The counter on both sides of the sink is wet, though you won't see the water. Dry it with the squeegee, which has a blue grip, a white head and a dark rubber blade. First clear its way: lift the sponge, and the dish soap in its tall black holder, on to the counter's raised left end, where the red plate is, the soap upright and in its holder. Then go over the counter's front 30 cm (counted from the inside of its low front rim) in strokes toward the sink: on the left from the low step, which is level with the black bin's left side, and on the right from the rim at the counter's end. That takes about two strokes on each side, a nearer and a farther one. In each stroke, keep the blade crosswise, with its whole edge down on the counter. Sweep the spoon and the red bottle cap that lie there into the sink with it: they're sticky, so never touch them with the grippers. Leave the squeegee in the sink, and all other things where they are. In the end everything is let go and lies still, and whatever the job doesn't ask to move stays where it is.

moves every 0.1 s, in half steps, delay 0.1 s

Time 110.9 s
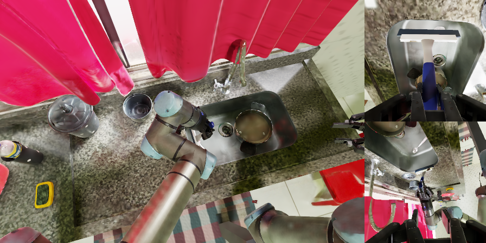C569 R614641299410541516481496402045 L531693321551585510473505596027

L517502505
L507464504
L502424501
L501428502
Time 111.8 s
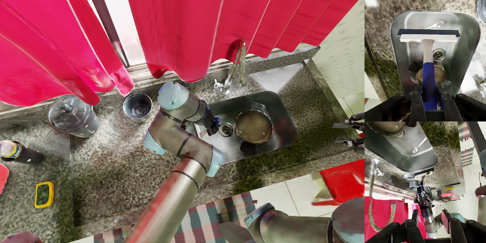C569 R614641299410541516481496402045 L533683322551586510473504596027

L360496496502500507490
L293492486501500511490
L242494465501498513490
L211498434499498512490
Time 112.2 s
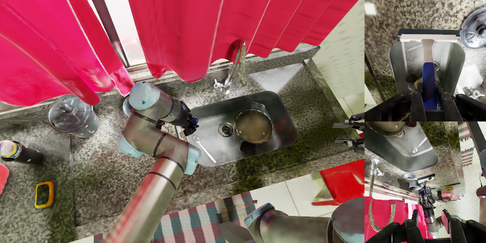C569 R614641299410541516481496402045 L500682320546588511473502596027

L200500398499500512490
L310502422498502508490
L319504402498502506490
L309510371497500505490
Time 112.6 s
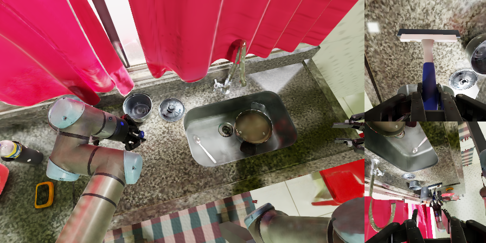C569 R614641299410541516481496402045 L460683305541591510473502596027

L332508385
L363508377497500503490
L368516357495502503490
L343520313
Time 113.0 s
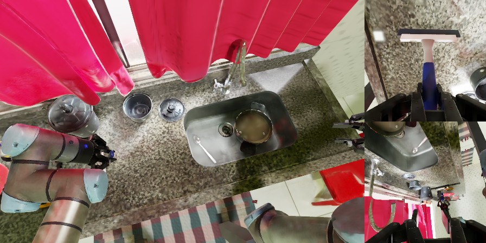C569 R614641299410541516481496402045 L428685279538592508473503596027

L386520337496502499490
L426516373
L459510421
L485506465
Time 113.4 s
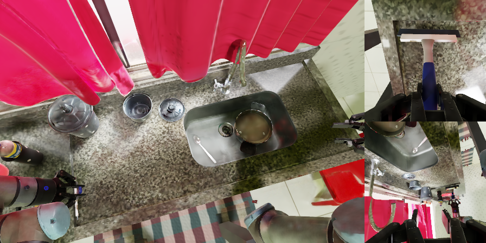C569 R614641299410541516481496402045 L411688254539592506474505596027

L496502491
hold
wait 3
L499512498
L497524497
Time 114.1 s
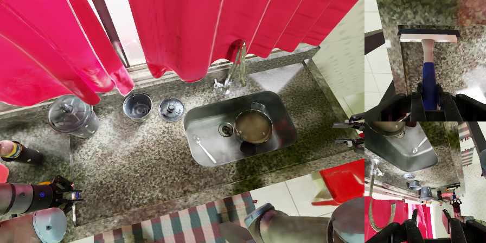C569 R614641299410541516481496402045 L411688253539592506474505596027

L494534498501500498490
L494536498
L496534499
L510522503502498494490
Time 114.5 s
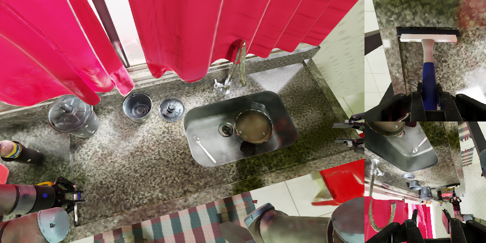C569 R614641299410541516481496402045 L410694253540592506474505596027

L521508508503498488490
L530500510503498488490
L531502508500500494490
L533502509
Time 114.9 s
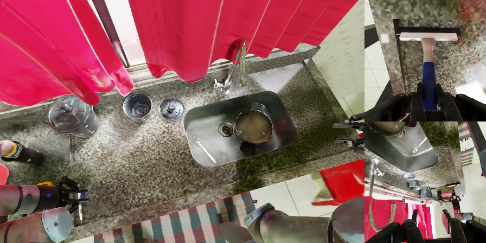C569 R614641299410541516481496402045 L414695254545589508473505596027

L533500509
L533500509
L533500509502500499490
L535500509
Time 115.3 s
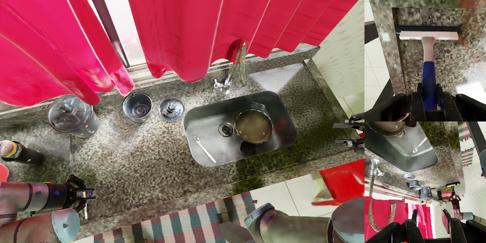C569 R614641299410541516481496402045 L420695255545589507474505596027

L528500510
L529500508
L529500508501500498490
L535500509
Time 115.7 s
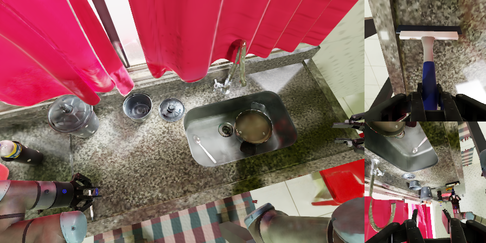C569 R614641299410541516481496402045 L426695257545589508473505596027

L532498511
L533500509
L533500509501500498490
L533500509
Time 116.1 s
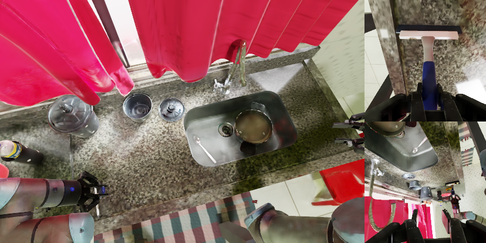C569 R614641299410541516481496402045 L431695258546589508473505596027

L528498510
L529500508
L531500508501500498490
L533500509
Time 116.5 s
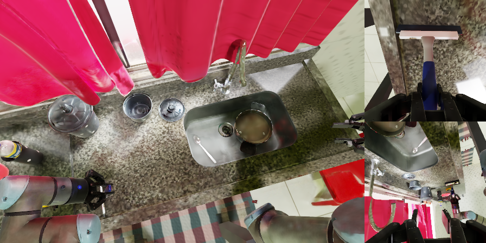C569 R614641299410541516481496402045 L437695260547588508473505596027

L533500509
L533502509501500498490
L533502509
L533500509
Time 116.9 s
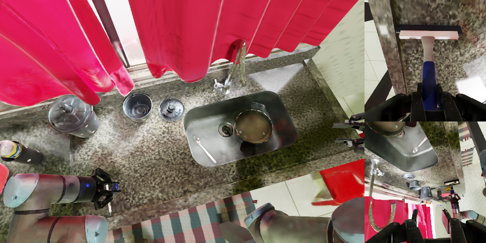C569 R614641299410541516481496402045 L443695262548588509473505596027

L529500508
L527502507501500498490
L529502508
L533502509
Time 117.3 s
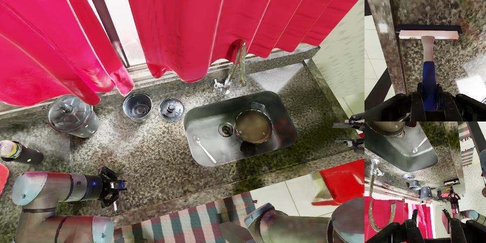C569 R614641299410541516481496402045 L448695263548587509473505596027

L533502509
L531502508
L533502509501500498490
L533502509
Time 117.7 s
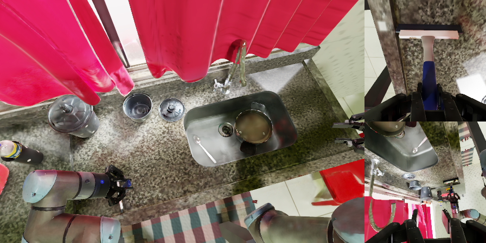C569 R614641299410541516481496402045 L454695265549587509473505596027

L529502508
L529502508
L529502508501500498490
L533502509
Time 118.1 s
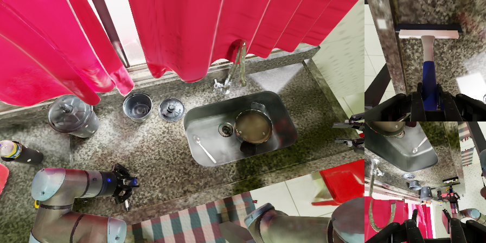C569 R614641299410541516481496402045 L459695266549586510473505596027

L533502509
L533502509
L532502511
L532500511501500498490
